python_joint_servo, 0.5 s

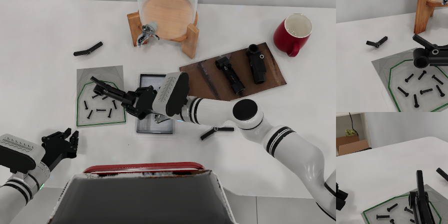R joints 29 117 -129 -52 115 28 -91, 365 82 59, 31 78 -54, 90 -42 -8, 30. L joints 39 -115 107 101 -60 -31 60, 274 229 57, 70 -25 -67, -34 -94 -1, 14. Camera 105 -15 796, 29 0 -96, -1 -100 0
right.servo_j([0.508, 2.037, -2.245, -0.900, 2.000, 0.483, -1.582])
right.gripper.move(0.030)
left.servo_j([0.679, -2.005, 1.872, 1.769, -1.045, -0.542, 1.042])
left.gripper.move(0.014)

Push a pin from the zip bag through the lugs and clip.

right.gripper.move(0.000)
left.servo_j([0.499, -2.071, 1.870, 1.624, -0.919, -0.504, 0.921])
